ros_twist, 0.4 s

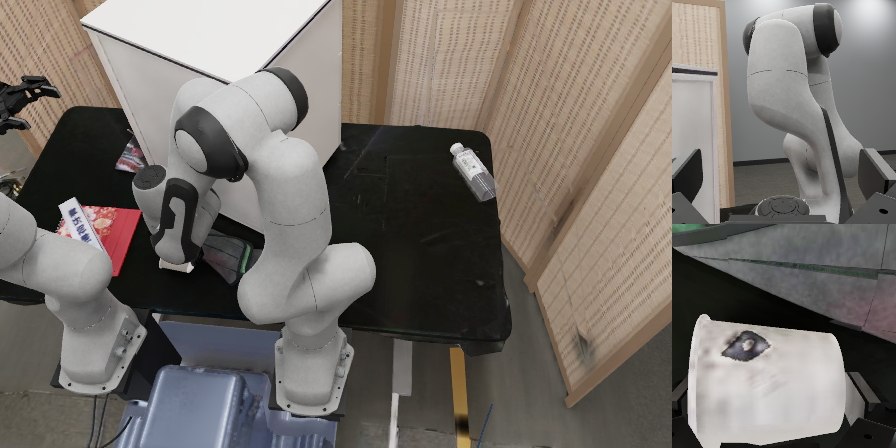R 205 119 44, 1 5 -100, -31 -95 -5, 73. L 257 297 491, -26 -96 13, -96 26 0, 85. Camera -442 -343 1200, 56 5 -83, 9 -100 0

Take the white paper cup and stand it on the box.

right_twist: {linear: {x: -0.001, y: -0.004, z: -0.001}, angular: {x: 0.00, y: 0.00, z: 0.00}}
right_gripper: {position: 0.073}
left_twist: {linear: {x: 0.000, y: 0.000, z: 0.000}, angular: {x: 0.00, y: 0.00, z: 0.00}}
left_gripper: {position: 0.085}
